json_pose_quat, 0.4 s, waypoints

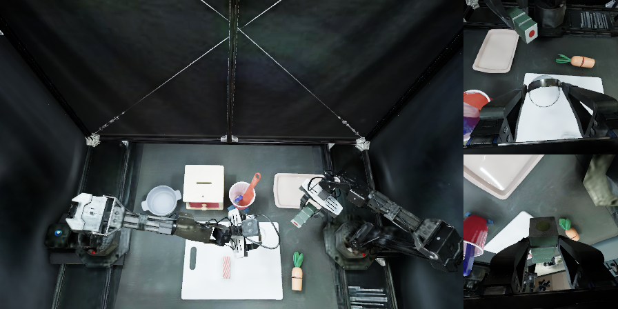R 78 -278 153, -24 25 -94, -69 -73 -2, 36. L -2 -100 168, 11 -78 -62, -99 -13 -1, 54. Camera -200 13 1244, 42 -2 -91, 1 -100 2
{"right": {"position": [0.078, -0.278, 0.153], "rotation": [0.074, -0.915, 0.361, 0.161], "gripper": 0.036}, "left": {"position": [-0.002, -0.100, 0.168], "rotation": [0.285, 0.674, -0.595, 0.332], "gripper": 0.054}}

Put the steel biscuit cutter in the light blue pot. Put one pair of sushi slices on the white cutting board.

{"right": {"position": [0.063, -0.274, 0.162], "rotation": [0.072, -0.914, 0.366, 0.158], "gripper": 0.000}, "left": {"position": [-0.012, -0.082, 0.179], "rotation": [0.290, 0.670, -0.599, 0.328], "gripper": 0.041}}
